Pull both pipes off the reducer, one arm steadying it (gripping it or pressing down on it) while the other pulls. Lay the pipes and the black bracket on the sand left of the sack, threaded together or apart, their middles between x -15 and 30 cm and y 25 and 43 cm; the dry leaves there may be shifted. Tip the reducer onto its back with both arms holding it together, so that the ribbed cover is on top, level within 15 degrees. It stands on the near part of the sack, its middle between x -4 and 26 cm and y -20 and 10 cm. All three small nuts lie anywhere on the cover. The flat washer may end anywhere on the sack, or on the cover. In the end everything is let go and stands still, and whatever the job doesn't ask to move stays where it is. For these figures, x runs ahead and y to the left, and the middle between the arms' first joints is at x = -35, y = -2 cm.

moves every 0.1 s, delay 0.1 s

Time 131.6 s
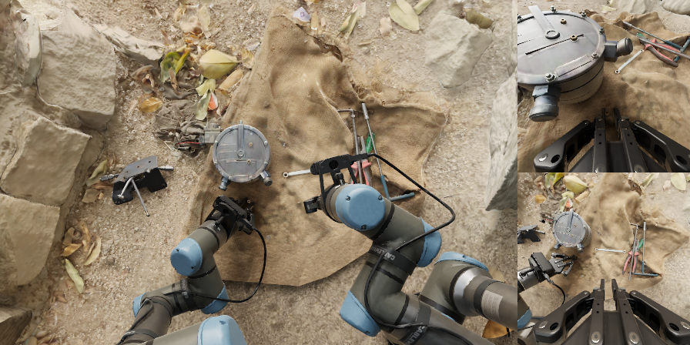C584 R546788268496599514597500526017 L501854269546576546579489439020

L501502501
L500501502
L500502501
L500502502
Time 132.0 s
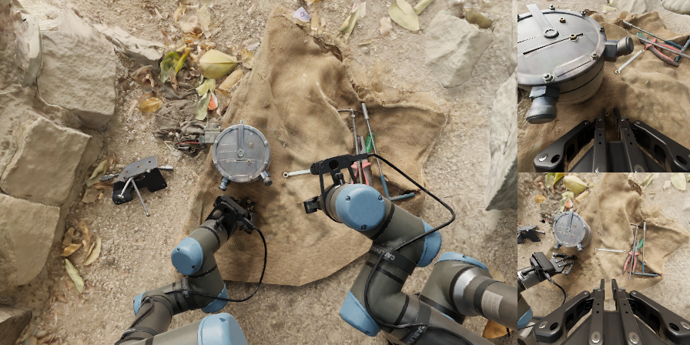C584 R546788268496599514597500526017 L501854269546576546579489439020

L501502501
L501502502
L501501502
L500502502
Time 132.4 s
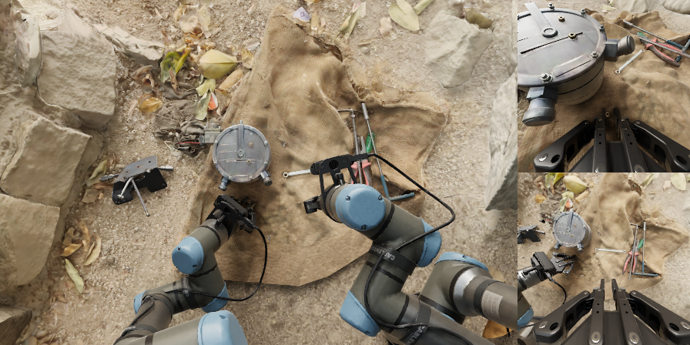C584 R546788268496599514597500526017 L502855269546576546579489439020

hold
L500502501
L501501501
L501501501
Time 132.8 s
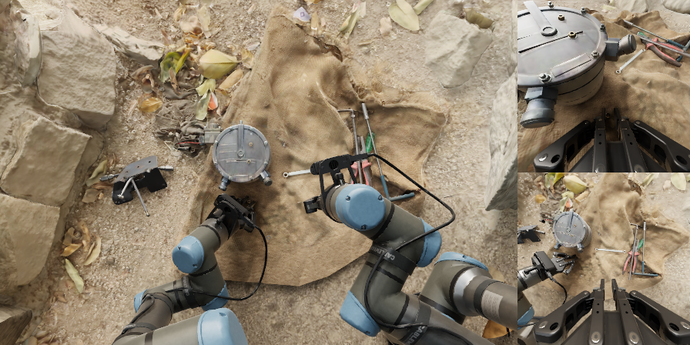C584 R546788268496599514597500526017 L502856270546576546579489439020

L501501501
hold
hold
L500501501
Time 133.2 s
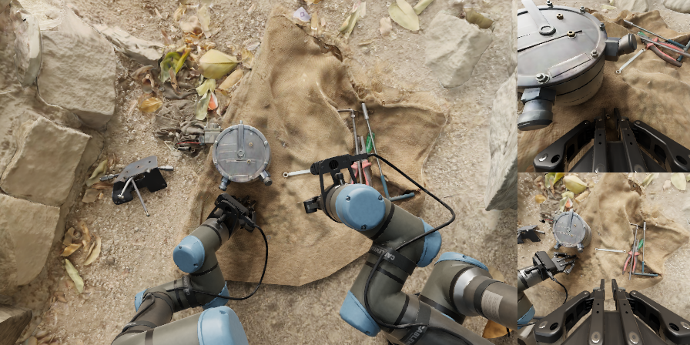C584 R546788268496599514597500526017 L502856270546576546579489439020

hold
hold
L500501501
hold
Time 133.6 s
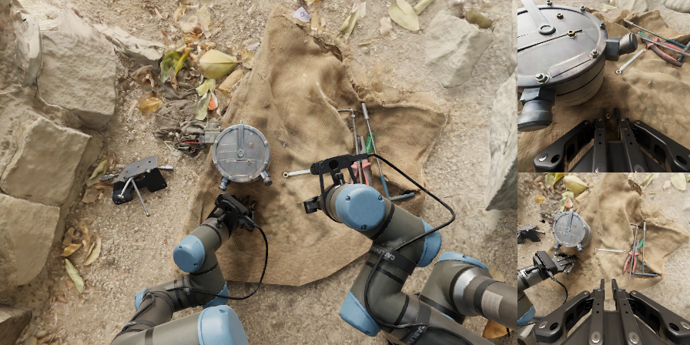C584 R546788268496599514597500526017 L502856270546576546579489439020

L501501501
hold
L501501501
hold
